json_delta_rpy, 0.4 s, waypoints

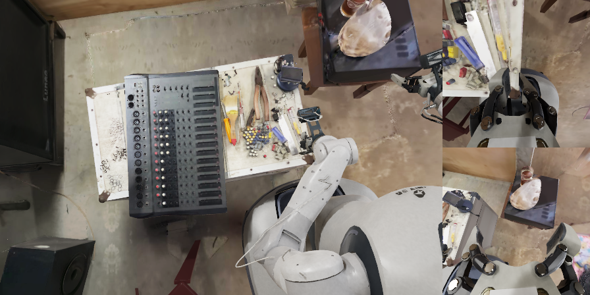R 457 -247 237, 82 11 -57, 14 -99 2, 126. L 331 46 36, 33 1 -94, 1 -100 -1, 15. Camera 210 382 1275, 12 -3 -99, -21 -98 0

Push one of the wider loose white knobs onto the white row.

{"left": {"position": {"x": -3.7, "y": -0.9, "z": -6.8}, "rotation": {"roll": -0.1, "pitch": 0.0, "yaw": 0.2}, "grip": 0.11}}
